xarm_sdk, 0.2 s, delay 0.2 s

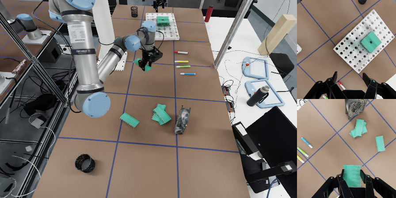R 361 -345 257, -4 3 -100, -67 -74 0, 60. L 431 403 302, 12 2 -99, 65 76 9, 88. Camera 419 -1140 1004, -3 57 -82, 100 7 1
right.set_servo_cartesian([360.5, -344.5, 257.4, -179.9, 2.8, -42.4])
right.set_gripper_position(578)
left.set_servo_cartesian([431.2, 402.7, 301.9, 174.8, 4.5, 139.0])
left.set_gripper_position(849)

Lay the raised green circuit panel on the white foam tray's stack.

right.set_servo_cartesian([381.7, -254.0, 332.0, -177.8, 2.9, -57.8])
right.set_gripper_position(258)
left.set_servo_cartesian([430.2, 301.2, 364.8, 174.3, 4.0, 123.2])
left.set_gripper_position(846)
